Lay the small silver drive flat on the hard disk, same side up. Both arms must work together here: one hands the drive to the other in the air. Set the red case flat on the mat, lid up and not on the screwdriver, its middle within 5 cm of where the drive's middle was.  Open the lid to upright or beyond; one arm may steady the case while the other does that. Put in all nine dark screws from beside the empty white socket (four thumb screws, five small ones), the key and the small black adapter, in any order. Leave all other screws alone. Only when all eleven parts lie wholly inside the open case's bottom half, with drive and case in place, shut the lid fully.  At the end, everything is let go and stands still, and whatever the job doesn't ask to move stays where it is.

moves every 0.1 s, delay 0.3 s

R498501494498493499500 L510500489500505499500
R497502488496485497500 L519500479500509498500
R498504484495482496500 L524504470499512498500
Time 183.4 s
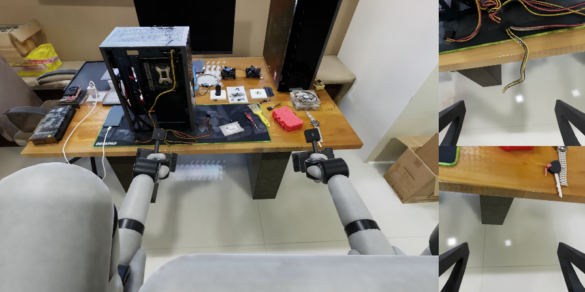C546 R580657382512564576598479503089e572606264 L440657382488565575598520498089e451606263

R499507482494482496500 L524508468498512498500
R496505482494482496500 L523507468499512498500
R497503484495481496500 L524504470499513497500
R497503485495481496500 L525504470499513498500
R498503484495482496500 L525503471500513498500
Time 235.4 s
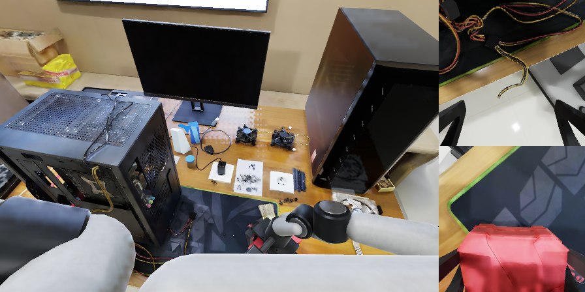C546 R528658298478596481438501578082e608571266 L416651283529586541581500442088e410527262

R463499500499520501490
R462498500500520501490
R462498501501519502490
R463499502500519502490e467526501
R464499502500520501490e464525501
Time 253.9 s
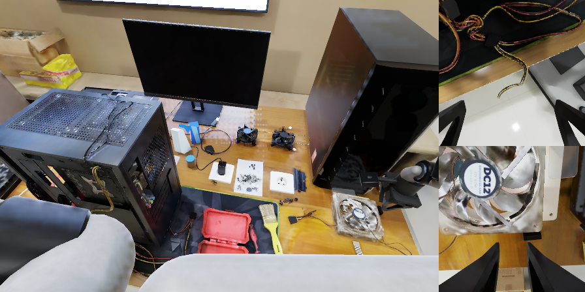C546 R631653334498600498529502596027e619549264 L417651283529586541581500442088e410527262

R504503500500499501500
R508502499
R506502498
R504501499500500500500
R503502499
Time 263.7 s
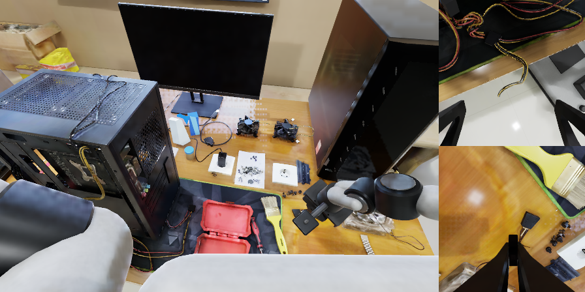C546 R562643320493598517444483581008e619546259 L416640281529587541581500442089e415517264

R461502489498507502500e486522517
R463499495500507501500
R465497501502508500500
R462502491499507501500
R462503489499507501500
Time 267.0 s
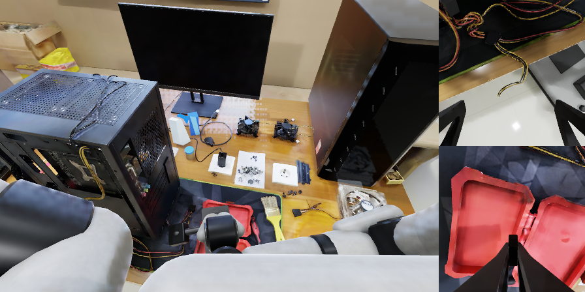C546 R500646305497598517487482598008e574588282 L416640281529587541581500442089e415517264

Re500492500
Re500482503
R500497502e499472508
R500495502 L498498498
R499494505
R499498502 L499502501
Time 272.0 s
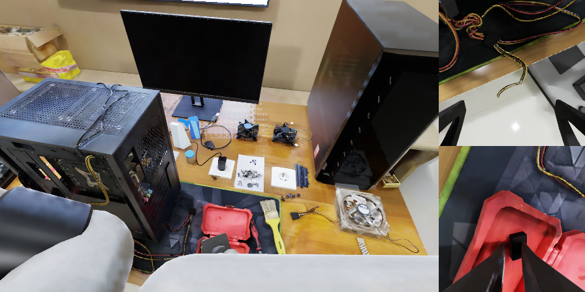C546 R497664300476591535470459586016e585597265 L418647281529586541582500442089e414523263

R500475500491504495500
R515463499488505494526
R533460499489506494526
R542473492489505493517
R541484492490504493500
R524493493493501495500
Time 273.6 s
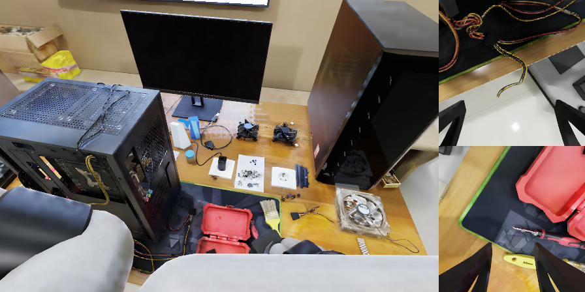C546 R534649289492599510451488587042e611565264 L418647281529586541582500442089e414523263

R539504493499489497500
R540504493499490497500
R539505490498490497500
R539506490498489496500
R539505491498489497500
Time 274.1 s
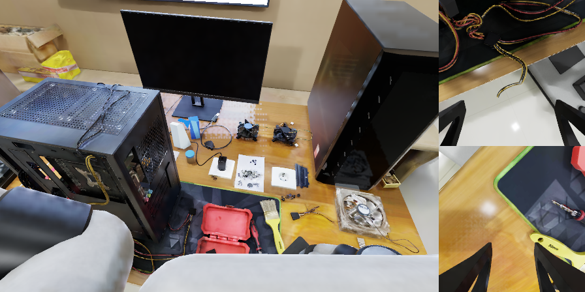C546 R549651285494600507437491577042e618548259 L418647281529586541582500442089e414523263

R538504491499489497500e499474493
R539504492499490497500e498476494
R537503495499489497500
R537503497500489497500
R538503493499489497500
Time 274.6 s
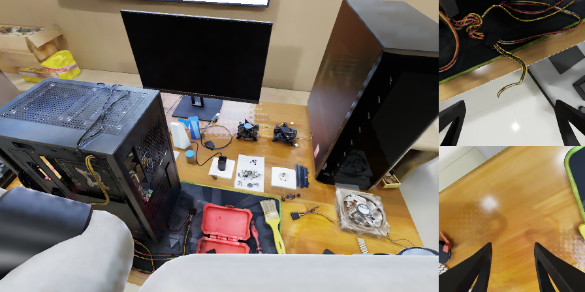C546 R566654279497600502423496564042e619535254 L418647281529586541582500442089e414523263

R524502495499494498500
R521502496499495498500
R519503497500494499500
R524504496499494498500
R516501498500497499500
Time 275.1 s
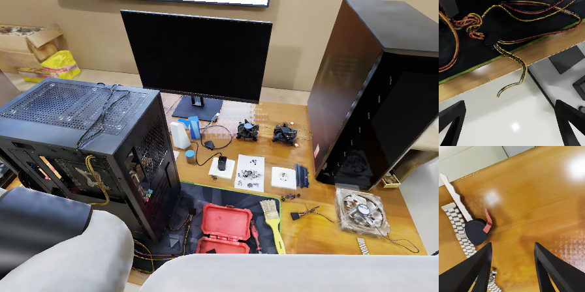C546 R581655275500600500414500551042e619529251 L418647281529586541582500442089e414523263

R511501500
R511502500
R514504498
R511503498
R509502497
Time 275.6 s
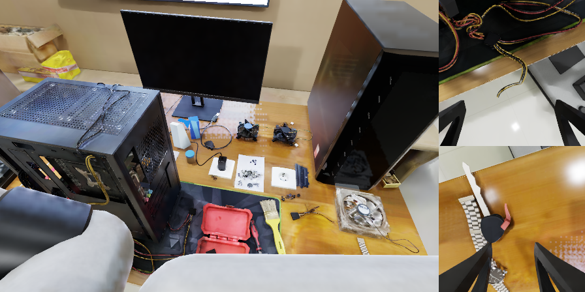C546 R588657274500600501411500546042e619528250 L418647281529586541582500442089e414523263

R508502497
R510502498
R509502498
R506501498
R503501499
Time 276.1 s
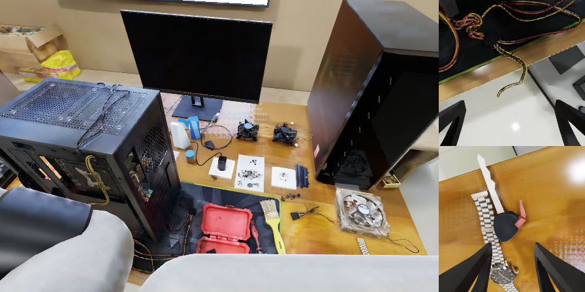C546 R592658273501600501411500546042e619528250 L418647281529586541582500442089e414523263

R502500500
R502500500
hold
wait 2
Re495496511
Re488492524
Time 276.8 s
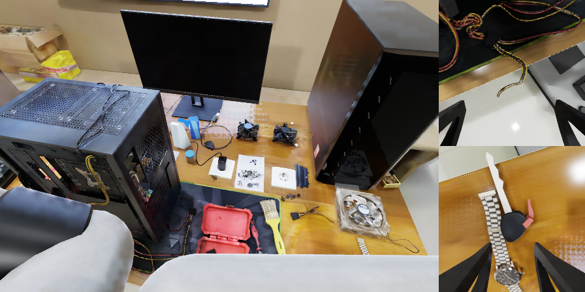C546 R594659273501600501411501546042e618528251 L418647281529586541582500442089e414523263

R501497510e485490533
R502495528506498499500e483490538
R508497520504499498500
R517499511502499496500
R518498510502500496500
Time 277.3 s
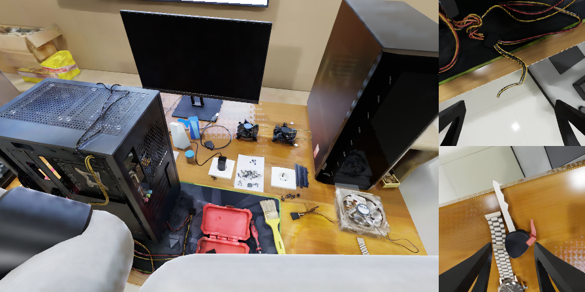C546 R590659270497600499411498546042e616526257 L418647281529586541582500442089e414523263

R512498506501500497500
R506498504
R504499501
R504499499
R502499499
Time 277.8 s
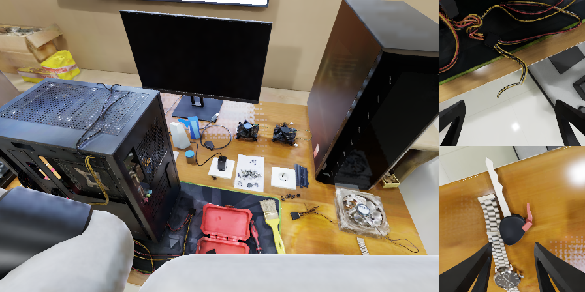C546 R593659273500600500411500545042e613525262 L418647281529586541582500442089e414523263

hold
hold
hold
R500502499
R498505497
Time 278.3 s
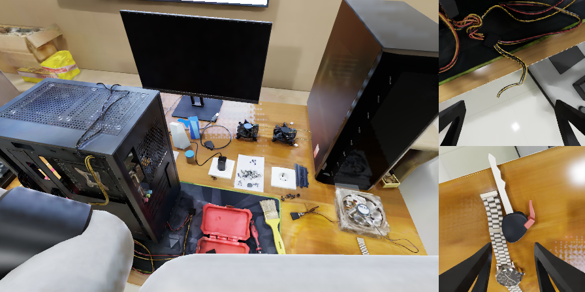C546 R594659273501600500411501545042e613525263 L418647281529586541582500442089e414523263

R497507496
R495507494e506509492
R496506496500499500500e507509489
R500504492
R501506486496500499500
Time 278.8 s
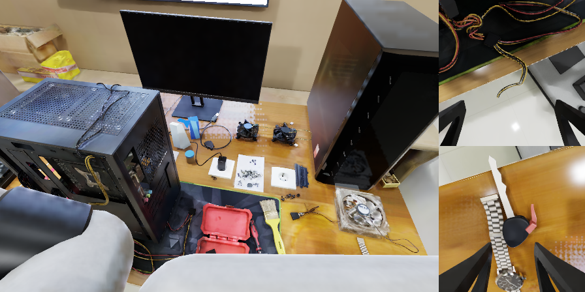C546 R593661273500600502411499545042e613527264 L418647281529586541582500442089e414523263

R500507494
R502505497e505507492
R500505498e506507490
R502506493
R502506486497500500500
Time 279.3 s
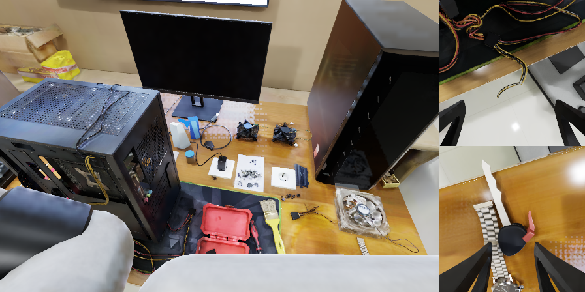C546 R593664272500600501411500545042e615530262 L418647281529586541582500442089e414523263

R502505494
R501504498
R499504499e504506494
R500500500500500500500
R500500500
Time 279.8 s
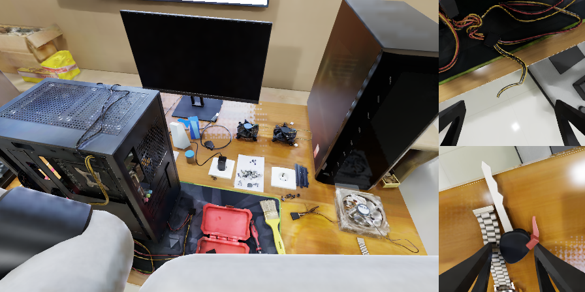C546 R593666271501600500411501545042e616533260 L418647281529586541582500442089e414523263

R500499500
hold
R500499500500500500495
R499500500500499500495
R499500500500499500492e498499504
R499500500500500500492
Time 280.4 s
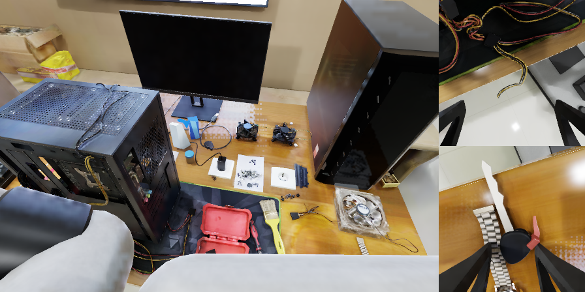C546 R594666271501600500411500546041e617533259 L418647281529586541582500442089e414523263

R499500500500500500492
R500499501500500500492
R501500500500500500492
R501500500500500500495
R500500499500500500495
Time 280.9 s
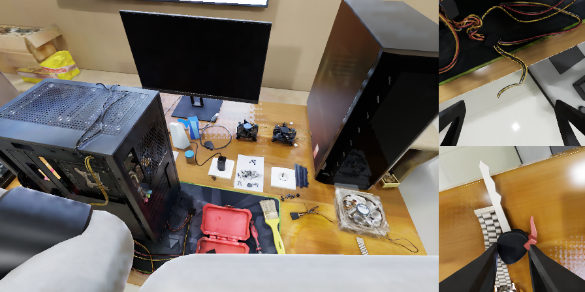C546 R593666272501600500411501545030e617533259 L418647281529586541582500442089e414523263

R500500499500500500506
hold
hold
hold
R500487499
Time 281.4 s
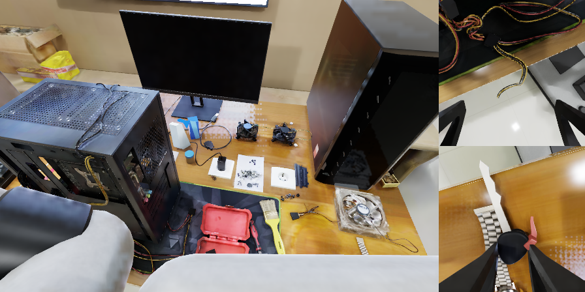C546 R593666272501600500411501545030e617533259 L418647281529586541582500442089e414523263

R500475500
R484467507
R471468513
R461476513500503500500
R466484510499507500500e502501495
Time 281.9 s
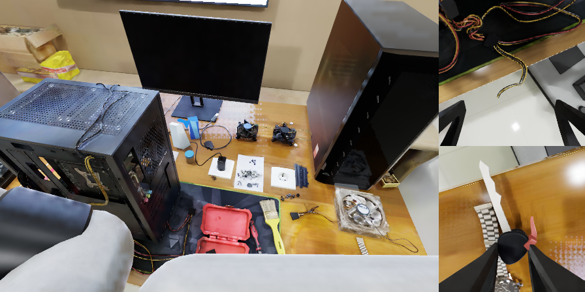C546 R592660272500600501411500546030e617529257 L418647281529586541582500442089e414523263

R471493509499513499500e504510501
R468497507499518499500
R467502501497520499500
R461502506499519501500
R462502510500519501500
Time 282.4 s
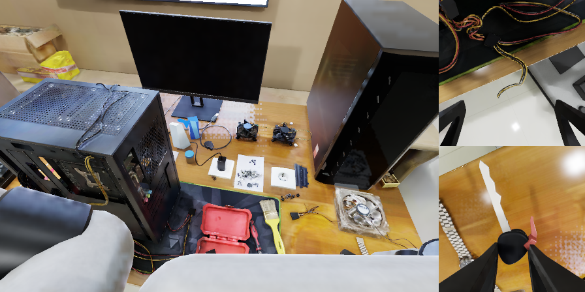C546 R574652279501600501420500560030e617529256 L418647281529586541582500442089e414523263

R462502506498519500500
R461502506498519500500
R460502507498519501500
R460502505498519502500
R460501505498519501500
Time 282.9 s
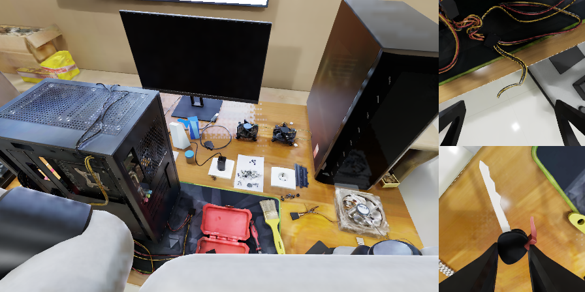C546 R558653284502600501443500583030e616541264 L418647281529586541582500442089e414523263

R460501504498519501500e477544520
R458501505498519502500e473545517
R459501509500519502500
R460502509500519502500
R460503505499519502500
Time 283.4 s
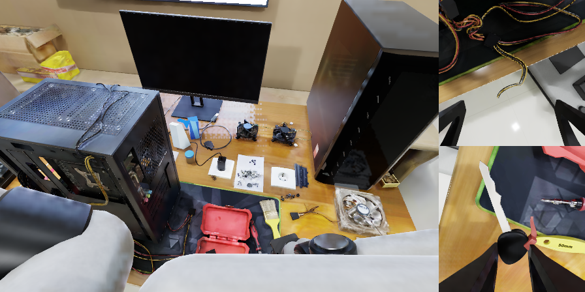C546 R541654288502600499476501597030e608563273 L418647281529586541582500442089e414523263

R460502507499520501500
R461502508499520501500
R463500511500521500500e460517512
R464495516501520501500e462513503
R465498510500514502500e467513497
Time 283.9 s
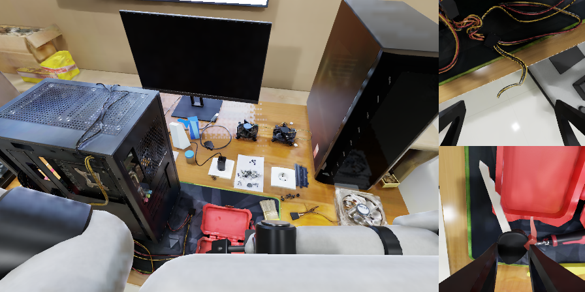C546 R524657290501600498507502600030e592582278 L418647281529586541582500442089e413523263

R476506501499506502500 L499497499
R487510498
R493510502500502500500 L499502501
R492507502e492508494 L499502501
R493504500 L499502500
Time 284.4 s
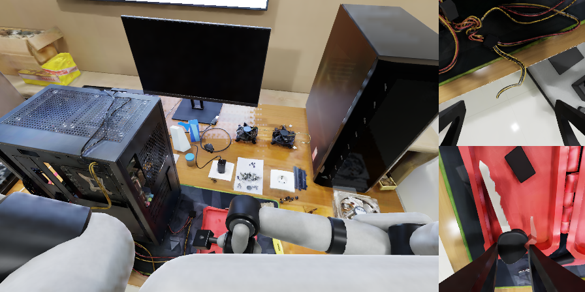C546 R514661292502600500525500597030e581589276 L418648279530586541581499442089e412524259

R497504499
R498505499
R499507499
R498507499
R497503501
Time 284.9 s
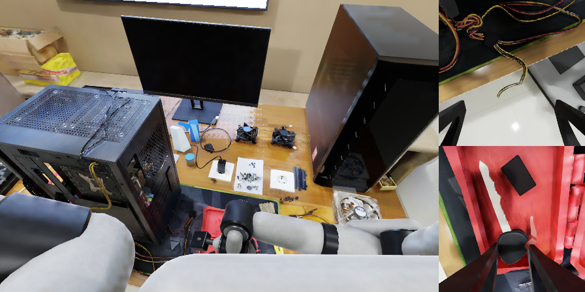C546 R512664293501600500526500597030e579591275 L418649279529586541581500442089e412524259

R498500501499500501514e500502496
R499499501500500501508e501502496
R499499498499501501505
hold
hold
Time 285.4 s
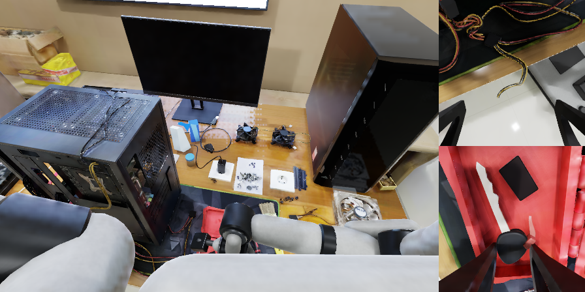C546 R512666293501600500526500597039e578592275 L418649279530586541581500442089e412525259

hold
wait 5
R500488501
R500477501
R514468514501494500495
R530465531502488499495
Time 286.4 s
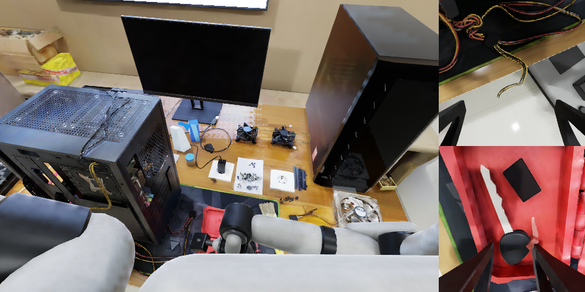C546 R511665292500600499527501596038e580588277 L418649279529586541581500442089e412525259

R536470539502488498492
R531474536503491499492
R520483522502493500492
R521490518500494499494
R523494523500494499500
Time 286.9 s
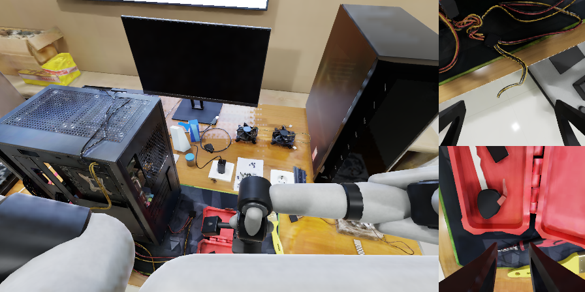C546 R520652301500600499514501599029e587570288 L418649279529586541581500442089e412525259

R530499530501495499500
R531502531501496499500
R530507526500497499500
R528508524500497499500
R528509524500497499500
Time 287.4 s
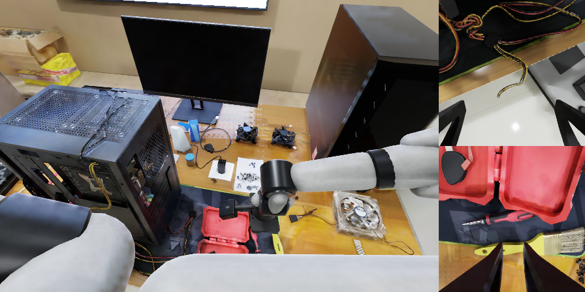C546 R531649312499600500503500600020e591551292 L418649279529586541581500442089e412525259

R528508525500496499500
R528509525500496499500
R528509524500496499500
R528509524499497499500
R528509523499497499500
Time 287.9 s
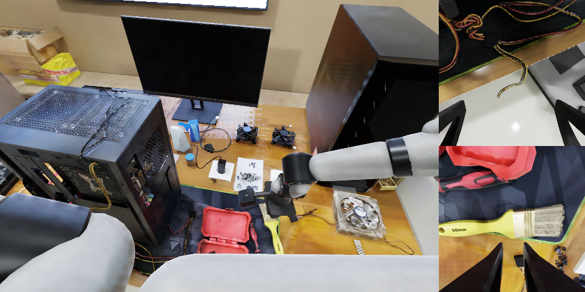C546 R545654326500600500497500600020e594545291 L418649279529586541581500442089e412525259

R528509524500496499500
R526508525500496500500
R524508521
R520508516499498500500
R515507512499497500500
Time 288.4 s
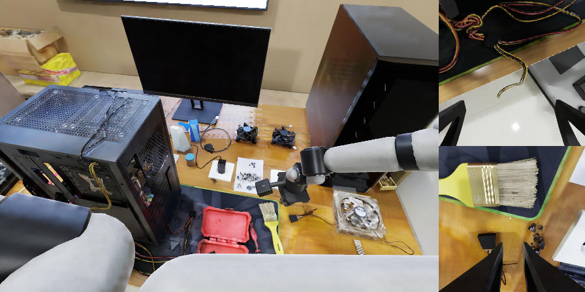C546 R559658339500600501490499599020e594544291 L418649279529586541581500442089e412525259

R508504507
R504503505
R504503506499498500500
R506503507
R505502505
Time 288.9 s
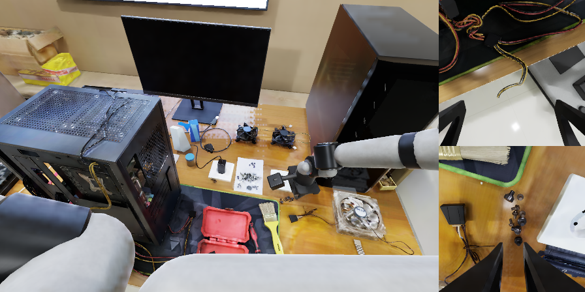C546 R567661345501600501488499599020e594546291 L418649279529586541581500442089e412525259

R503502504
R503502504499498501500
R504502504
R504502504
R502502502
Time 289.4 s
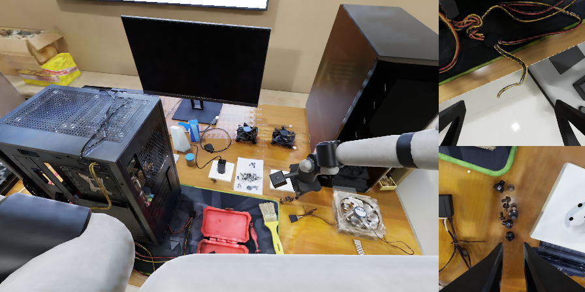C546 R570662348501600501486499599020e593547292 L418649279529586541581500442089e412525259

hold
R498500499
R498499499
R498499499
hold
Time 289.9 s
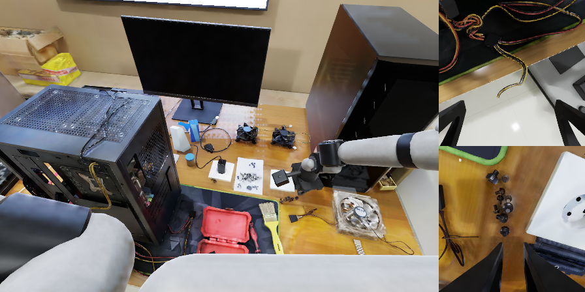C546 R571663349500600500485500599020e593548292 L418649279529586541581500442089e412525259

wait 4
R500504497
R500508495
R500509494
R500508495
R501507499
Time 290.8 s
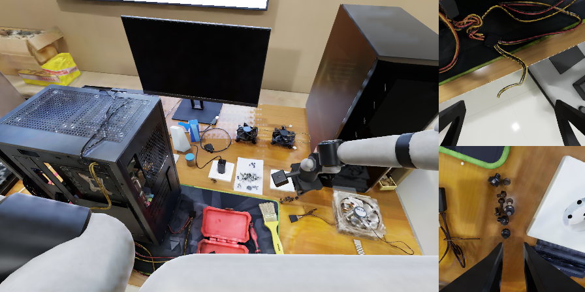C546 R571664348500600500485501599020e592548292 L418649279529586541581500442089e412525259

R501507501
R500508501
R499507501
R499504503501500500495
R500501503501500500495
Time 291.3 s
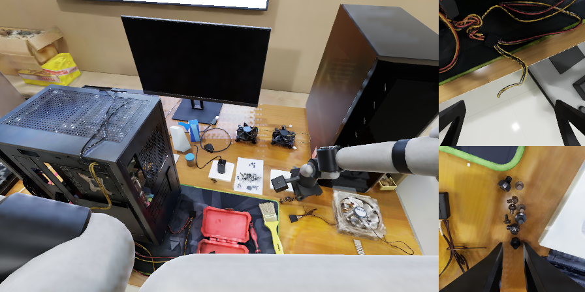C546 R571667346501600498485502599020e592551292 L418649279529586541581500442089e412525259

R500499503501500500492
R500499502501500500494
R500499502501500500495
R500499502501500500495
R500499501501500500495
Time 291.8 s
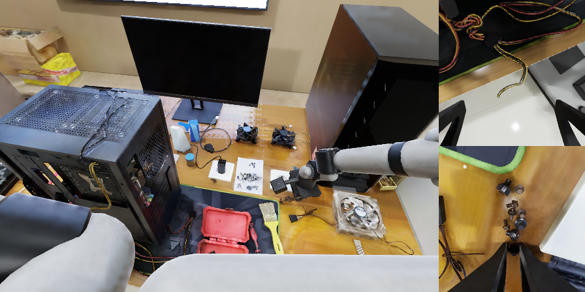C546 R571669346501600499485502599009e591552292 L418649279529586541581500442089e412525259

R500499501501500500495
R501499501501500499506
hold
hold
hold
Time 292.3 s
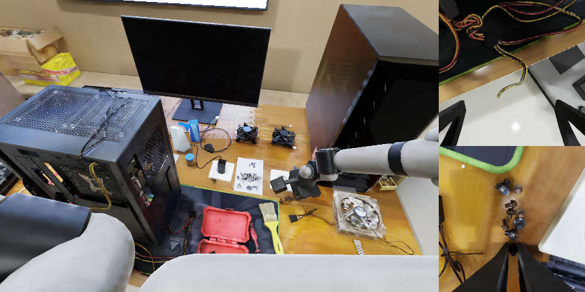C546 R571669347501600499485501599009e591552292 L418649279529586541581500442089e412525259

hold
hold
R500487500
R500474500
R488464490
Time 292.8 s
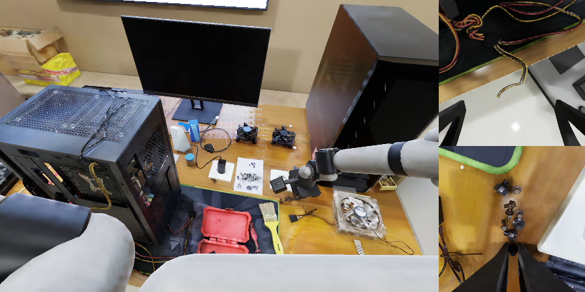C546 R571669347501600500485500599009e592551292 L418649279529586541581500442089e412525259

R480463479
R469467470
R469468471
R475474476
R480480482
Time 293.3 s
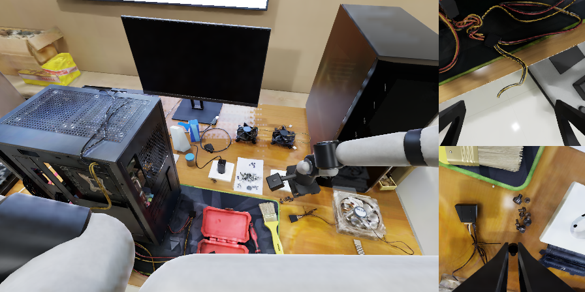C546 R561655339501600499484501599009e595541290 L418649279529586541581500442089e412525259

R480489480
R478494476
R477500476
R474504477
R473509475
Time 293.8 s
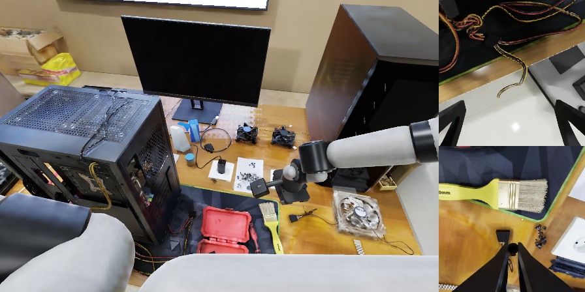C546 R550647329501600500484500599009e595537290 L418649279529586541581500442089e412525259

R474511473
R474512474
R474512474
R474511474
R473511475
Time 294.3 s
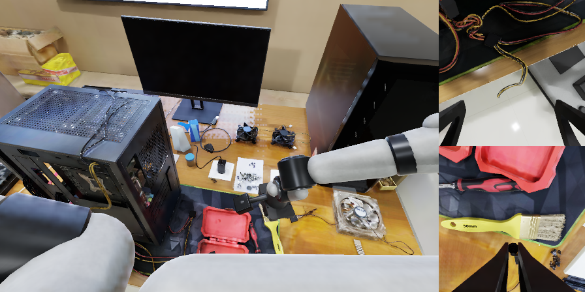C546 R537650318502600501484499599009e592544292 L418649279529586541581500442089e412525259

R473511475
R473511475
R483506484
R485505486
R487505489
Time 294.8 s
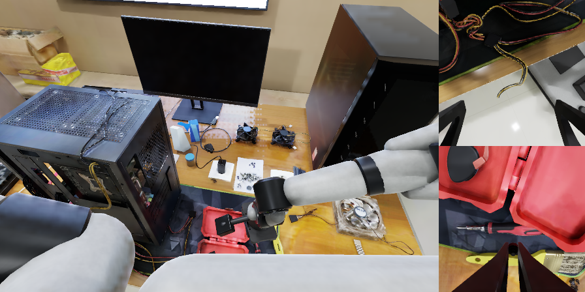C546 R527655308502600501484499599009e586554294 L418649279529586541581500442089e412525259

R483507485
R488505488
R494506494
R497508497
R497509497
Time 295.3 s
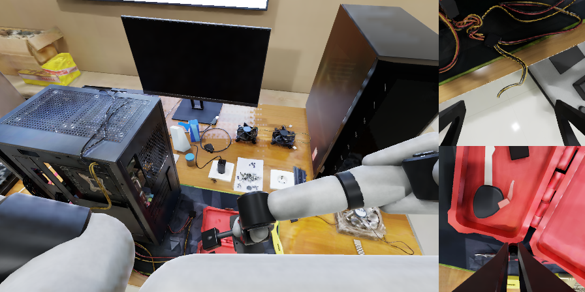C546 R518659300501600500483500599009e582562294 L418649279529586541581500442089e412525259

R497508496
R497507498
R497507499
R496507498
R497505498
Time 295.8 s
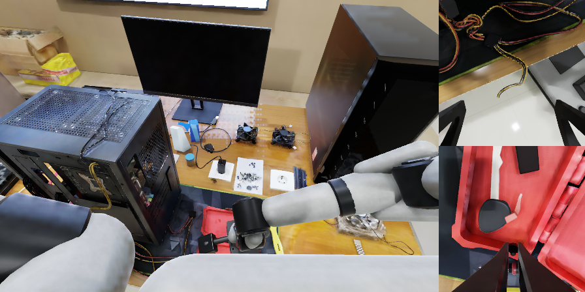C546 R517662299502600500484501599009e580565293 L418649279529586541581500442089e412525259

R498503498499500501514
R499501499500500501509
R500501500500500501505
hold
hold
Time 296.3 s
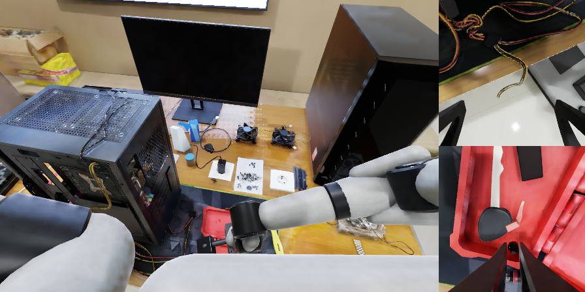C546 R516664299501600500484501599016e579567293 L418649279529586541581500442089e412525259

hold
hold
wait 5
R500489500
R500479500
R514469514500500499510
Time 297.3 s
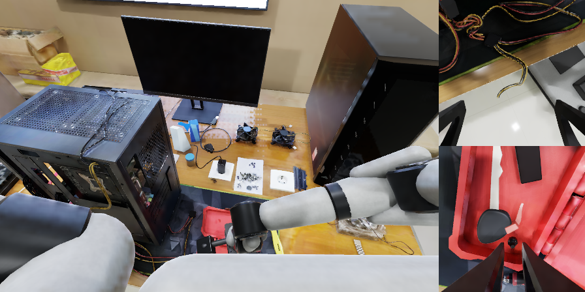C546 R516664299500600500484500599018e580565293 L418649279529586541581500442089e412525259

R529467530500501499510
R535471537501501499507
R530476531
R516485516
R516490515
